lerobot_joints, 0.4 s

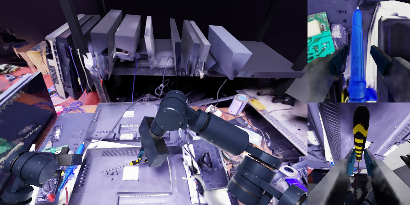R joints 156 -117 33 57 60 -91 -36, 424 58 156, -12 38 -92, -95 -30 0, 17. L joints 74 95 -72 -107 8 98 -18, 475 391 44, 44 1 -90, 3 -100 1, 43. Torso joints 567. Base. Camera 151 -1 719, 73 1 -68, 0 -100 -1
{"right_j1.pos": 155.8, "right_j2.pos": -117.0, "right_j3.pos": 32.9, "right_j4.pos": 57.2, "right_j5.pos": 59.7, "right_j6.pos": -91.3, "right_j7.pos": -35.7, "right_grip.pos": 19, "left_j1.pos": 74.4, "left_j2.pos": 95.0, "left_j3.pos": -71.7, "left_j4.pos": -106.6, "left_j5.pos": 8.4, "left_j6.pos": 98.0, "left_j7.pos": -17.6, "left_grip.pos": 47, "t1.pos": 566.9, "forward.pos": 0.0, "left.pos": 0.0, "turn_left.pos": 0.0}

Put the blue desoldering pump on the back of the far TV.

{"right_j1.pos": 155.8, "right_j2.pos": -117.0, "right_j3.pos": 32.9, "right_j4.pos": 57.2, "right_j5.pos": 59.7, "right_j6.pos": -91.3, "right_j7.pos": -35.7, "right_grip.pos": 8, "left_j1.pos": 74.7, "left_j2.pos": 94.9, "left_j3.pos": -71.9, "left_j4.pos": -105.9, "left_j5.pos": 8.4, "left_j6.pos": 97.0, "left_j7.pos": -17.6, "left_grip.pos": 21, "t1.pos": 566.9, "forward.pos": 0.0, "left.pos": 0.0, "turn_left.pos": 0.0}
